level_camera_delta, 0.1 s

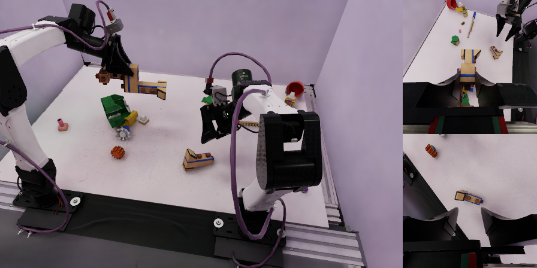R 31 591 576, -61 73 31, 71 32 62, 61. L -231 464 763, 93 37 5, 8 -8 -99, 31. Camera 727, 0 71 70, 100 0 0

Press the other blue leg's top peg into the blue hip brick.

R502503490476522496501 L501501500500500500488
